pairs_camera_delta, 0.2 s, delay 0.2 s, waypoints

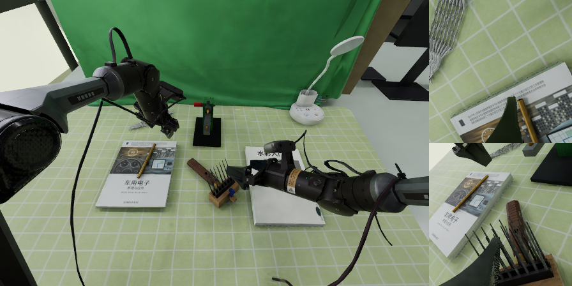R 78 65 514, -72 -14 68, 69 -8 72, 99. L -167 -45 599, -5 45 89, 85 49 -20, 63. Camera 515, 4 -67 -74

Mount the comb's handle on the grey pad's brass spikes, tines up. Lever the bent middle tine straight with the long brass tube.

R: position x=-3 y=+28 z=-9 rotation rx=+6.0 ry=+5.8 rz=-9.0 grip=+1 | L: position x=-23 y=+20 z=-5 rotation rx=-5.7 ry=-5.6 rz=-10.5 grip=+1
